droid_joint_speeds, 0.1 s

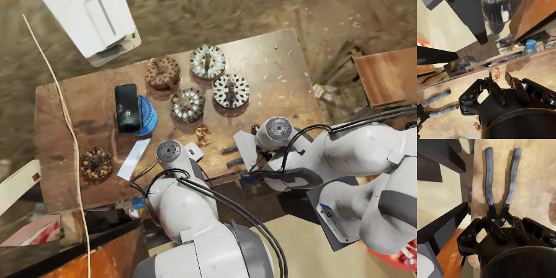R joints 37 10 -4 -162 5 171 118, 308 -72 12, 0 0 -100, 100 -3 0, 49. L joints -30 7 23 -162 -11 158 31, 311 236 15, -18 1 -98, 48 88 -7, 43. Camera 241 167 1133, 15 -6 -99, -39 -92 0

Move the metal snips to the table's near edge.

[0.00, 0.00, 0.00, -0.01, 0.00, 0.02, 0.00, 0.26, 0.00, 0.00, 0.01, 0.00, 0.00, 0.00, 0.00, 0.98]
